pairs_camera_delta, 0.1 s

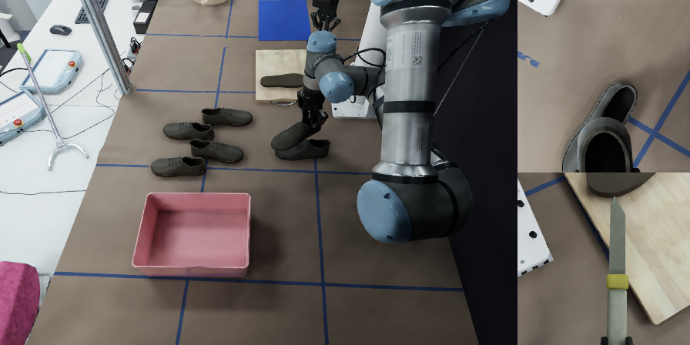R 277 -604 1552, -12 74 67, -87 -40 29, 18. L 168 -165 1169, 1 57 82, 48 72 -50, 45. Camera 1031, -1 -57 -82

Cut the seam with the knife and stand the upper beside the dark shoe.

R: position x=+0 y=+0 z=+0 grip=-17 | L: position x=+22 y=+88 z=+9 rotation rx=-0.4 ry=+13.3 rz=+19.1 grip=-40
